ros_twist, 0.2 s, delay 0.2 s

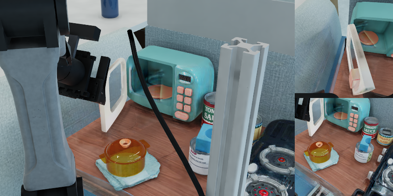R 306 231 97, 80 17 -58, 21 -98 0, 74. Camera -224 -315 511, 71 51 -48, 58 -81 0

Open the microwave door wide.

twist: {linear: {x: -0.019, y: -0.004, z: 0.048}, angular: {x: -0.02, y: 0.02, z: -0.01}}
gripper: {position: 0.074}
